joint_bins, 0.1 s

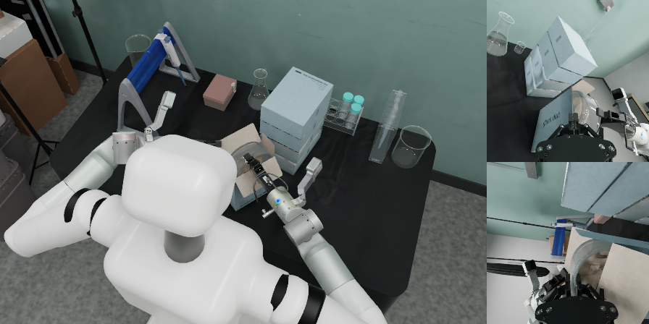R joints 9 45 -45 -121 115 4 -6, 383 39 226, 57 82 -8, 14 -19 -97, 9. L joints 21 44 -9 -126 -94 42 0, 393 141 225, 63 -72 -29, -37 -61 70, 1. Camera -250 -233 1255, 50 23 -83, 42 -91 0

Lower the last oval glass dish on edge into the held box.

128 128 128 128 128 128 128 0 128 128 128 128 128 128 128 0
